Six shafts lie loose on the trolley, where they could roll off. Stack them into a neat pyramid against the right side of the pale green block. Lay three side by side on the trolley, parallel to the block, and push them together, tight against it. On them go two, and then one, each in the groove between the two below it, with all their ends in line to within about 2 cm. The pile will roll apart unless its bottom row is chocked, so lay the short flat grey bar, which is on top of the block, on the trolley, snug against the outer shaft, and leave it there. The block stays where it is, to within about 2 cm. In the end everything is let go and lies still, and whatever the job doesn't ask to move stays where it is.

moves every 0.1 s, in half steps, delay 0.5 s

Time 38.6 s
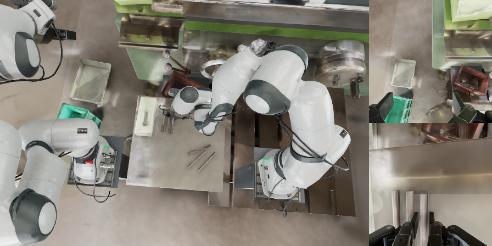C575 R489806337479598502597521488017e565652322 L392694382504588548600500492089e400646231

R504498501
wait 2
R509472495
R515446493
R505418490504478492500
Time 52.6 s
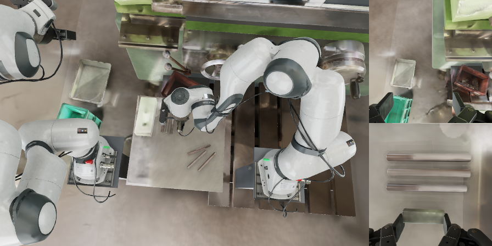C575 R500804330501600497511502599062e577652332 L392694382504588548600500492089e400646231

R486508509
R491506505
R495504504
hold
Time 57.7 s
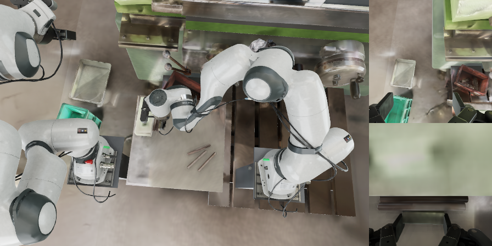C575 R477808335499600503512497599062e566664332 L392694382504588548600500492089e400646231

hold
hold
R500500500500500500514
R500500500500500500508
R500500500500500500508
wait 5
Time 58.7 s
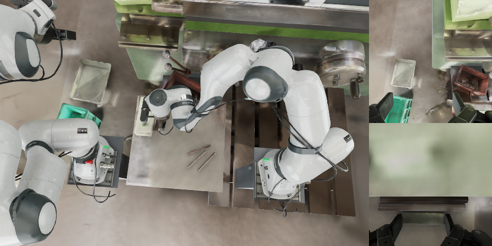C575 R477808335499600503512497599070e565664332 L392694382504588548600500492089e400646231

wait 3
R508472499
R514444497
R527418487500512500500
R543400471499524498500
R563418449499550498500
R578442430499572496500
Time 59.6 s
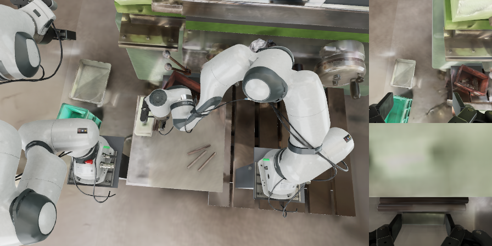C575 R477808335499600503513498599070e566663332 L392694382504588548600500492089e400646231

R584468417499586496500
R581482408497594499500
R575488408498596501500
R572488413500598500500
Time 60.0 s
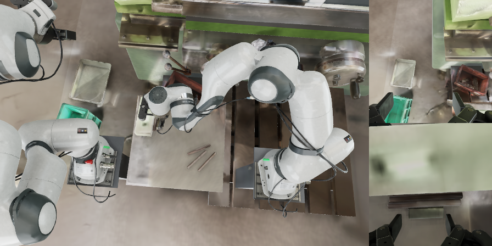C575 R477798333497600502524499597070e568656329 L392694382504588548600500492089e400646231

R572488417502598499500
R570486418503598501500
R570484418503598501500
R570484418503600501500
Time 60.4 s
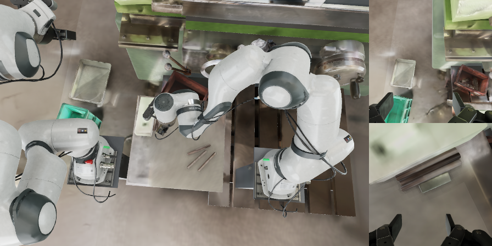C575 R486795321499600501564500577070e571647322 L392694382504588548600500492089e400646231

R572484417502600499500
R570486418500600500500
R570486418500598500500
R572488417500598500500e517460418
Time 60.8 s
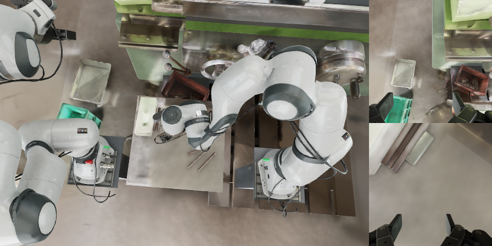C575 R493794308500600500593500537070e570641313 L392694382504588548600500492089e400646231

R572488417502598499500
R572490417502598499500
R564488426502586499500
R558490439500572500500
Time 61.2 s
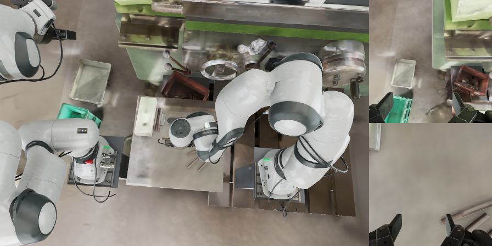C575 R501793296500600500599500486070e570636303 L392694382504588548600500492089e400646231

R544492462500546500500
R532496483500526500500
R523498494499512498500
R518500498499506498500
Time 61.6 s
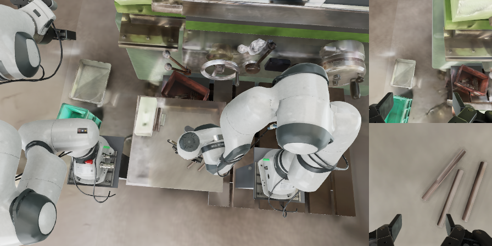C575 R508793284500600500581500441070e571632293 L392694382504588548600500492089e400646231

R518502496
R518502496
R516502497
R511500496
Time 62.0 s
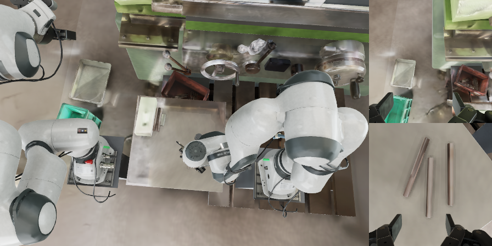C575 R512791280499600500568500427070e573630288 L392694382504588548600500492089e400646231

R506500498
hold
hold
hold
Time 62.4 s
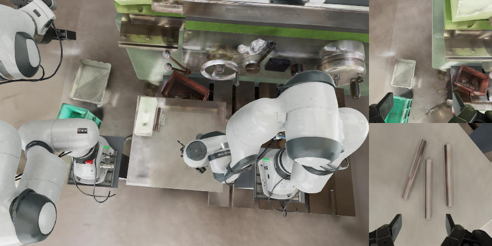C575 R513792279500600500567500426070e573630288 L392694382504588548600500492089e400646231

hold
hold
R510518511500498500460
R523534524501498502460
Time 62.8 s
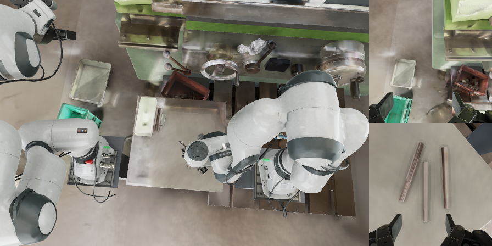C575 R514792279500600500567500426070e574629288 L392694382504588548600500492089e400646231

R523534524500500500461
R525548523500500500471
R518552515499500498480e449528485
R515554512499500498490e444532477
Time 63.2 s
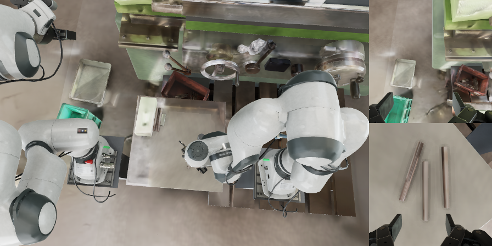C575 R514792279500600500567500426067e574630289 L392694382504588548600500492089e400646231

R511546507
R506542504
R500540506
R499538509
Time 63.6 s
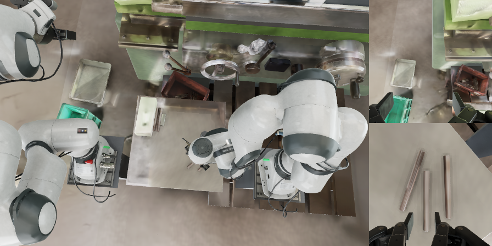C575 R518795284499600500567501426027e572631289 L392694382504588548600500492089e400646231

R497534509
R495534510e462524481
R492534509e461526479
R490530509
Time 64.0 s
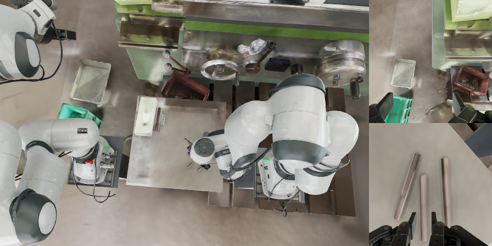C575 R519800283499600499566500425027e567633287 L392694382504588548600500492089e400646231

R492530509504494499500
R493528511504494499500
R494528513
R494526513
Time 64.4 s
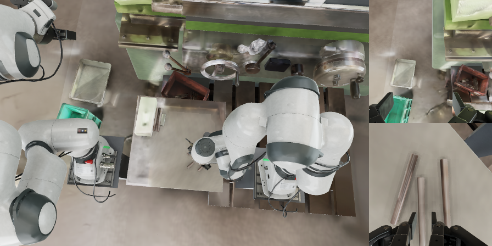C575 R520802283499600499566500424027e565635286 L392694382504588548600500492089e400646231

R492524513
R492522513
R492520513
R492518513
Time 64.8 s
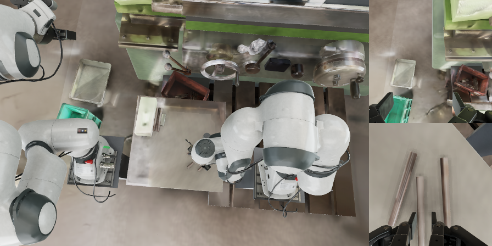C575 R520804283499600499566500425027e563636285 L392694382504588548600500492089e400646231

R492518513
R493516511
R496514506
R497508503
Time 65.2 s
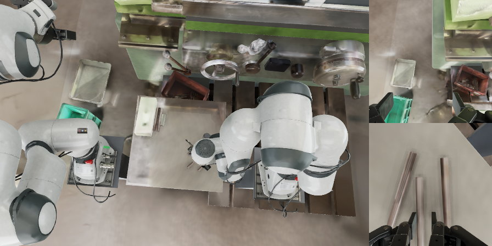C575 R520805283499600499566500425027e562637285 L392694382504588548600500492089e400646231

hold
hold
hold
hold
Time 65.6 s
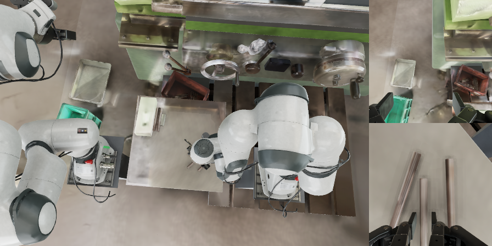C575 R519807284500600500567500426027e560638284 L392694382504588548600500492089e400646231

hold
R502500499500502500473
R502500499500502500473
R500500500500500500500
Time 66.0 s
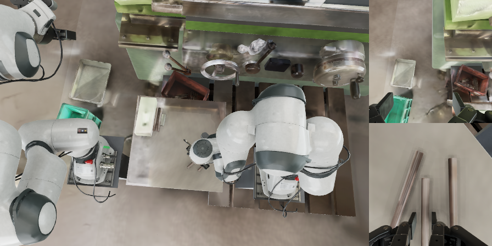C575 R519807284500600500568501426027e559639284 L392694382504588548600500492089e400646231

R500500500500500500510
R500498500500500500511
R500498500500500500511
hold
hold
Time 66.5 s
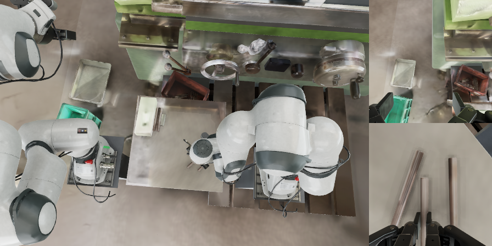C575 R519807284499600500568501426012e559639284 L392694382504588548600500492089e400646231

hold
R503496497
R504494494499500498500
R504494494
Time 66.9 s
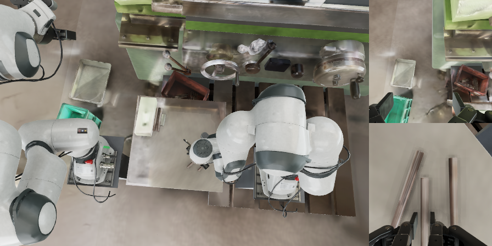C575 R519807284499600500568501426023e559639284 L392694382504588548600500492089e400646231

R504494494
R504494494
R504494494
R504494494
R505494496
R506494500
R505494503
R503494503
R503494503
R503496501
hold
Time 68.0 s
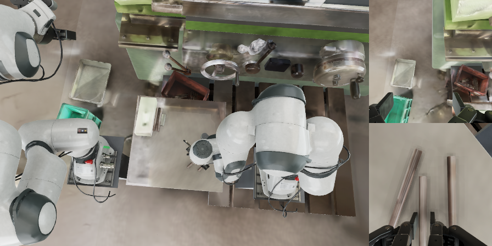C575 R519807283500600500568500427023e559639284 L392694382504588548600500492089e400646231

hold
hold
hold
hold
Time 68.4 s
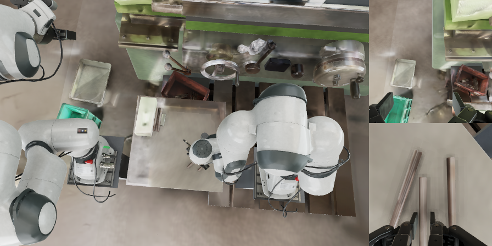C575 R519806284500600500568500426023e560638284 L392694382504588548600500492089e400646231

hold
hold
R497500499500500500477
R497500499500500500477
